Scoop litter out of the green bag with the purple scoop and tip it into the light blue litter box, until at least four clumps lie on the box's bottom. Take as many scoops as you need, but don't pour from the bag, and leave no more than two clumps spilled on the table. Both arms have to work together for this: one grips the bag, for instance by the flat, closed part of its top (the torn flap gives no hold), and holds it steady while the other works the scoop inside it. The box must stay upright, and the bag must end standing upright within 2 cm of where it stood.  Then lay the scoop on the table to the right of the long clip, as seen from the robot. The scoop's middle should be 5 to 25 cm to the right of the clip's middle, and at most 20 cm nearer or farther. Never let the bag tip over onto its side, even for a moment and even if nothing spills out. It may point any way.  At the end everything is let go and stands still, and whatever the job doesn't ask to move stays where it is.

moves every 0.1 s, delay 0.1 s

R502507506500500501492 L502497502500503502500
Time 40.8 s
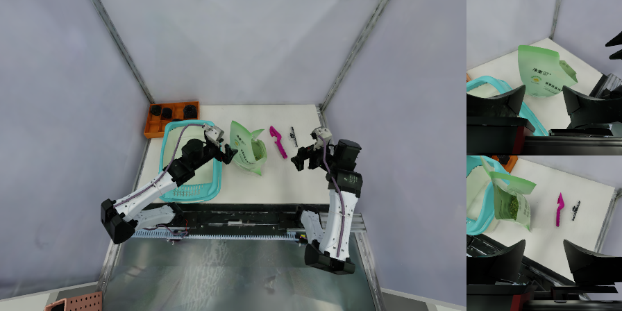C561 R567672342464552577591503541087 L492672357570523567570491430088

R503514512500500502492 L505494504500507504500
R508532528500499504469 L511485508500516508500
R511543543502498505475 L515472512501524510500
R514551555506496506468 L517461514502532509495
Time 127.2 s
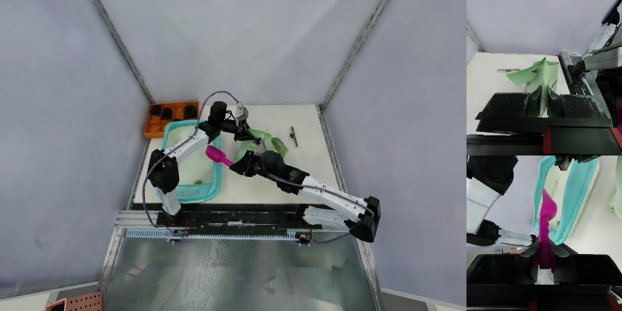C561 R497675332422537550554580525020 L520676369597519483486486402011

R573460471477498500490 L497503501
R574467465488495492490 L497503501
R572480460501494480490 L494503502
R572488461512494470490 L491503503501500500490
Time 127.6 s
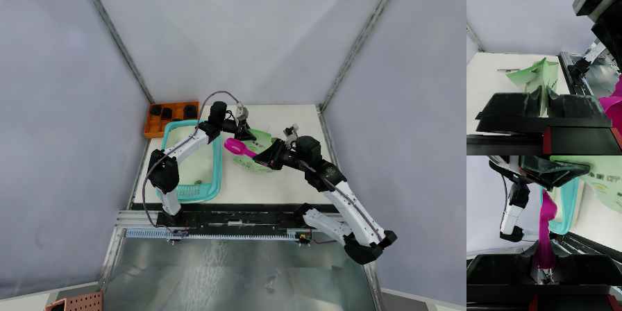C561 R520656331422539550549587508021 L520676369597519483486486402011

R571496467520495458490 L484502505501502500490
R569501471524494450490 L476501508501504499490
R566506480522492443490 L469499510501501498490
R566512491519492438490 L464496512502498497490
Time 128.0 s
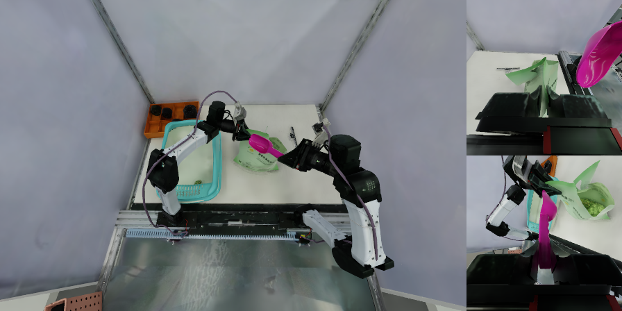C561 R541646323438547563574562526021 L518676369596519481484485402011

R563517504511493438490 L457496514501493496490
R560519510505494439490 L448496518500488496490
R548518508500496451490 L443496523500483497490
R538515503498496462490 L442497527498480498490
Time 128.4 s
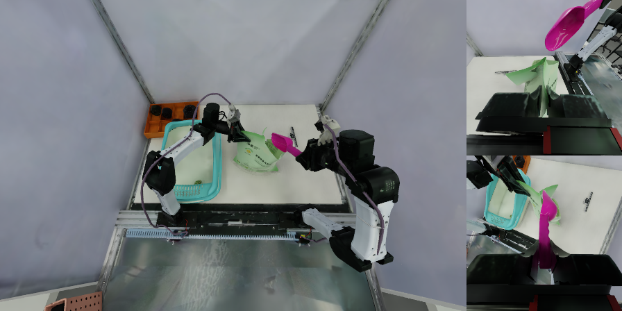C561 R557645326465562570592511537021 L512675367597513478479489403011

R526512496498497475490 L443499527498479499490
R519508492498499485490 L444500525498479499490
R511506491498499491490 L447502523498480499490
R507505491498499495490 L450503520498481499490
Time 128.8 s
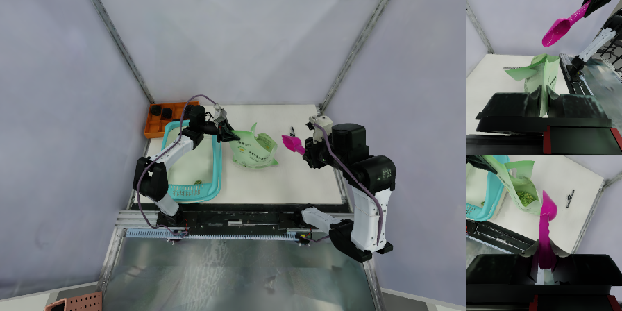C561 R563647328478570568591490539021 L501674368599510488489489401011

R505504492498499496490 L459504519498483499490
R505503492498500497490 L466504517499485500490
R504503493 L473504517499487500490
R502501494 L475504518498488501490
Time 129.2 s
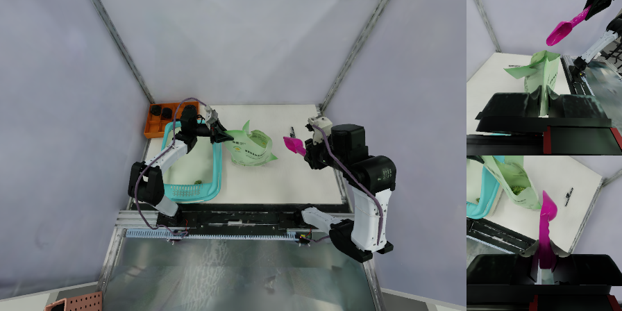C561 R564648327480572567591488540021 L495674368600508494495489401011

R501501497 L480503520498489502490
L484503520498490502490
L495503521498493503490
L505503522498495504490
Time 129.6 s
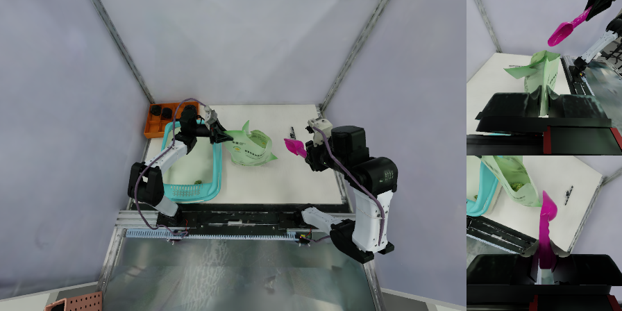C561 R565648326481572566591487540021 L494674368600507494495489401011

L515503521498498505490
L521504516500500505490
L523506511501502506490
L522506509501503506490
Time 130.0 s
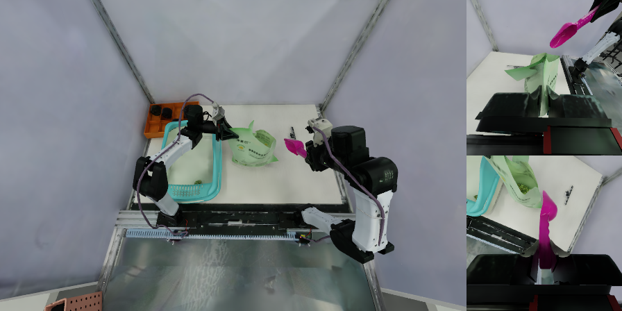C561 R565648326481572566591487540021 L502674371599510490492487401011

L521505508501503506490
L520504508501502505490
L517504507501500505490
L516503507501498505490
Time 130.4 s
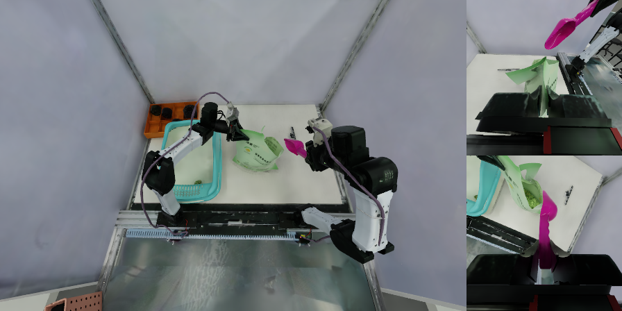C561 R565648326481572566591487540021 L514676368597515480482486403011

L511501510501496504490
L509500511502495504490
L509500510503495503490
L509501508504495502490
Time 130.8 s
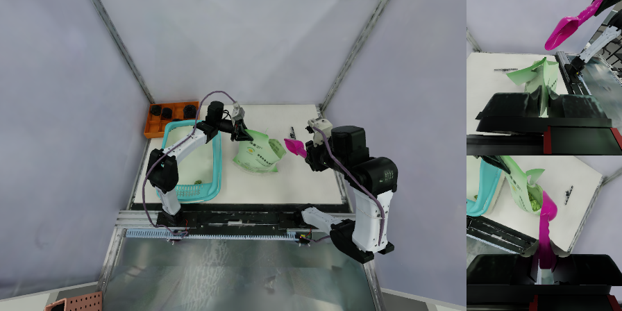C561 R565648326481572566591487540021 L517676368596517479482484403011

L507501507504496502490
L506502507504496501490
L506502507504496501490
L505502507505497501490
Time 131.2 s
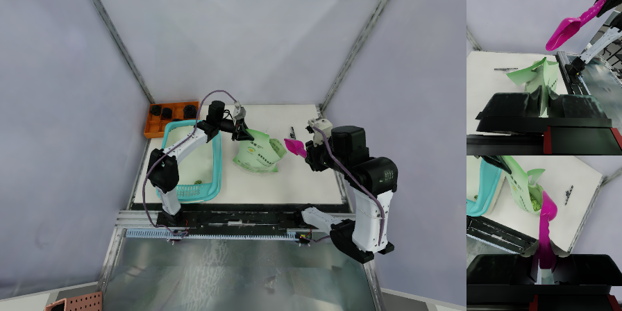C561 R565648326481572566591487540021 L518676369596518480483483403011

L505502507505497501490
L505502507505497501490
L505502507504497501490
L505502507504497501490
L505502507504497501490
L505502507505497501490
L505502507505497501490
L505502507505497501490
L505502507504497501490
R499501500500499500490 L505502507504497501490
R497501500499498500490 L505502507504497501490
R493502501498496500490 L505502507505497501490
R489503502497495499490 L505502507505497501490
R486506506496492497490 L505502507505497501490
R484510512494491495490 L505502507504497501490
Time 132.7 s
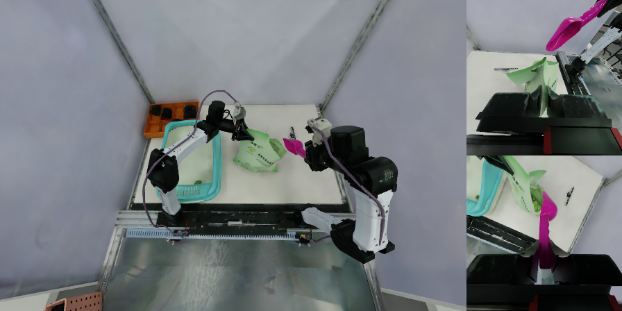C561 R563648326479572566589487543020 L518676369596518480483483403011

R486514518492490492490 L505502507504497501490
R487516521492488489490 L505502507504497501490
R488517521493484487490 L505502507505497501490
R490516520494481485490 L505502507505497501490
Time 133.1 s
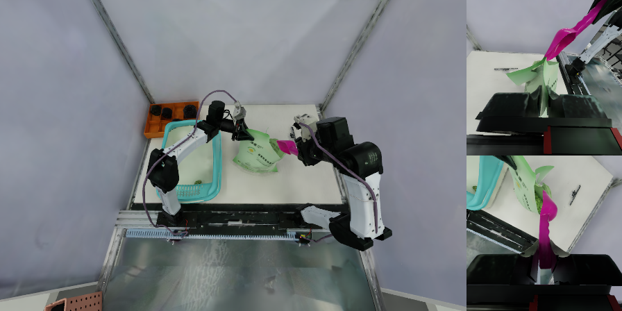C561 R559652332480579557585486550020 L518676369596518480483483403011

R491516520495480486490 L505502507505497501490
R492515519495479487490 L505502507504497501490
R491516521493483491490 L505502507504497501490
R490517522491486495490 L505502507504497501490
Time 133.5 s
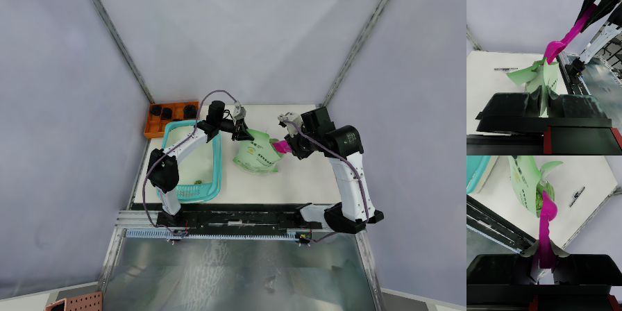C561 R557658339482586547574480564020 L518676369596518480483483403011

R490518522489493501490 L505502507505497501490
R491517521487498506490 L505502507505497501490
R491518518485504511490 L505502507505497501490
R489519516483507513490 L505502507504497501490
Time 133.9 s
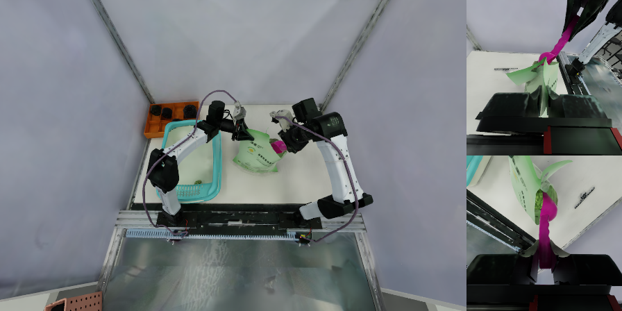C561 R555664348481591536572488568020 L518676369596518480483483403011

R489521511480513516490 L505502507504497501490
R488521508478519518490 L505502507504497501490
R490517504477525518490 L505502507505497501490
R490515500476529518490 L505502507505497501490
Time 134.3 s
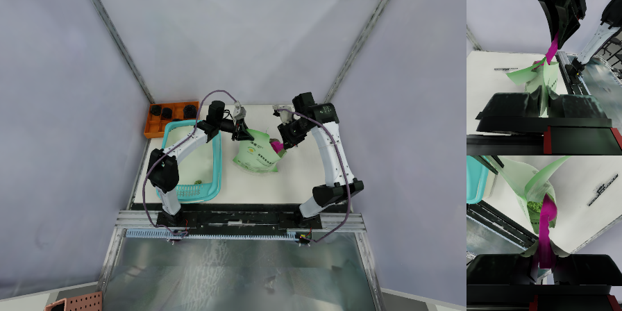C561 R554671354474594523581509557020 L518676369596518480483483403011

R491513497475532516490 L505502507505497501490
R493513495474534515490 L505502507505497501490
R493512493474535513490 L505502507504497501490
R494512492473536512490 L505502507504497501490
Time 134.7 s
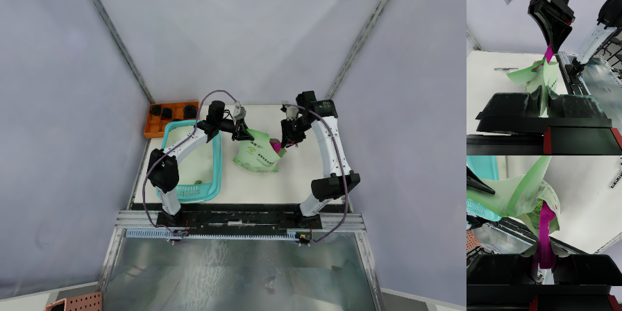C561 R552675356466593516592529527020 L518676369596518480483483403011

R494510491474537510490 L505502507504497501490
R493508491474538509490 L505502507505497501490
R493507491474539508490 L505502507505497501490
R494506491474539508490 L505502507505497501490
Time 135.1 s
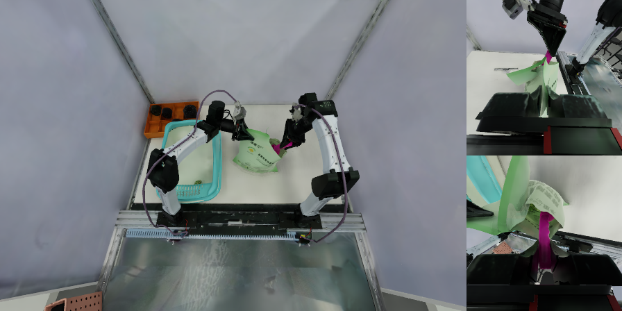C561 R551677356464593512592537488020 L518676369596518480483483403011

R495506491476534507490 L505502507505497501490
R496506491479529506490 L505502507504497501490
R496508490483517504490 L505502507504497501490
R496512490485507504490 L505502507505497501490
